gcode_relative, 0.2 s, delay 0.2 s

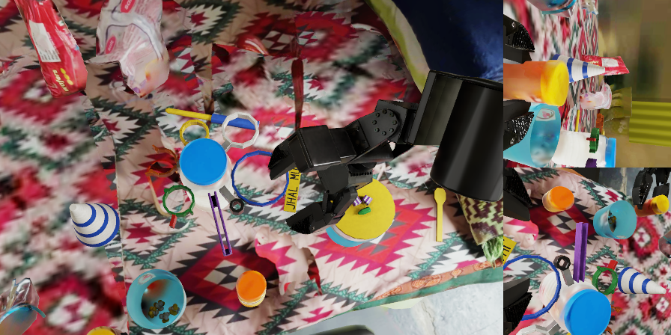R 346 -84 175, -2 60 -80, 100 9 4, 68. L 204 234 76, 99 -9 -14, -9 -100 0, 40. Camera 158 6 865, 34 -8 -94, -23 -97 0

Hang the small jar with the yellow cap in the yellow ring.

T1 G91 G1 X-2.9 Y4.8 Z1.4 A-1.3 B-0.4 C1.6 S68.2
T2 G91 G1 X-0.1 Y-1.5 Z12.6 A-0.1 B0.0 C-0.4 S0.0
